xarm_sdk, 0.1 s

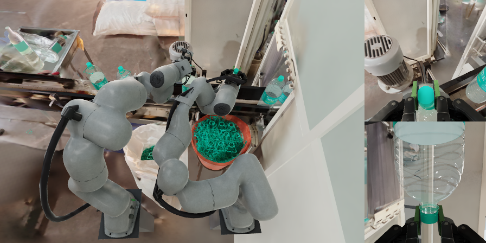R 597 -331 371, 89 -39 -25, 39 92 -3, 28. L 646 -88 358, 73 -46 -51, -53 -85 0, 26. Camera -183 -24 1182, 50 -1 -86, -3 -100 -1
right.set_servo_cartesian([596.8, -330.8, 371.3, -174.2, 75.5, 162.4])
right.set_gripper_position(272)
left.set_servo_cartesian([646.3, -87.6, 357.9, 179.9, -59.0, -32.1])
left.set_gripper_position(250)

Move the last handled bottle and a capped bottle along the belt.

right.set_servo_cartesian([597.6, -287.2, 373.3, -172.4, 75.6, 170.2])
right.set_gripper_position(4)
left.set_servo_cartesian([638.1, -42.3, 362.2, 178.8, -58.7, -28.3])
left.set_gripper_position(0)
